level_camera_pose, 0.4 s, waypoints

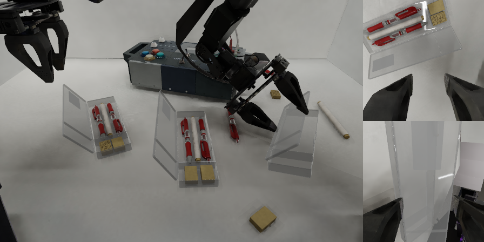R 213 255 356, 71 53 -45, 46 -85 -27, 66. L -221 139 349, 0 100 1, 4 1 -100, 40. Camera 312, 0 59 81, 100 0 0
R553564339571553455546415473066 L445535337500600501504501400040

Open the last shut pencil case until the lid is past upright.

R552563340571555456547416472056 L445535337500600501504501400039
